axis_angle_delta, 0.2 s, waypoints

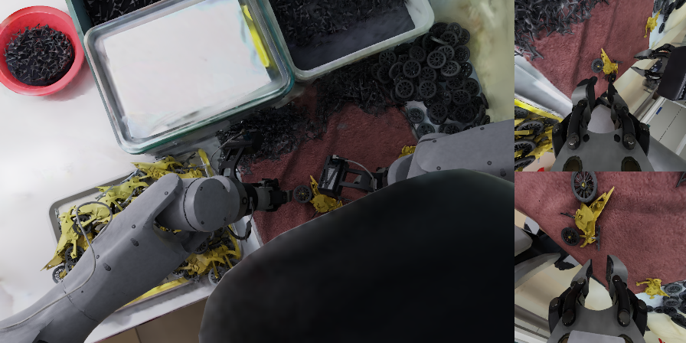R 194 -194 57, 3 24 -97, 75 -65 -14, 24. L 254 -48 96, -10 -61 -79, -33 -72 60, 17. Camera 194 29 944, 14 -6 -99, -37 -93 0

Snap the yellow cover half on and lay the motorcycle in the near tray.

right position: 0.8 -3.1 0.7; rotation: -0.51 -0.21 0.83 4.2; gripper: 4.7
left gripper: 1.8
